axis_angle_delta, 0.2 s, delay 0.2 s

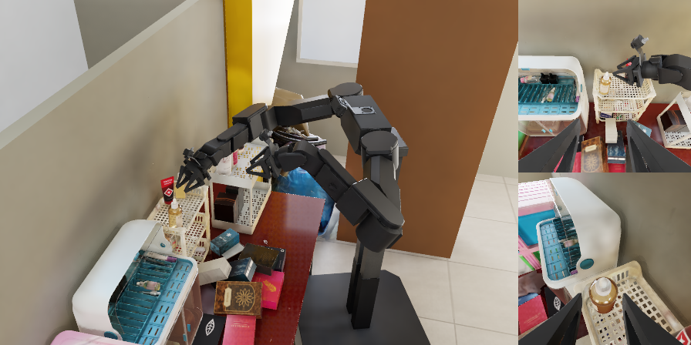R 668 134 474, 65 64 -42, 70 -72 -2, 40. L 437 272 635, 85 -32 -42, -35 -94 0, 46. Camera 552 1504 1459, -9 -82 -56, -99 11 0

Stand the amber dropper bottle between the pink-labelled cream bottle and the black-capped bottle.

right position: 0.3 0.5 -1.0; rotation: -0.98 0.00 -0.19 0.9; gripper: 4.1
left position: 0.0 0.0 0.0; rotation: 0.27 -0.96 0.07 0.1; gripper: 4.7
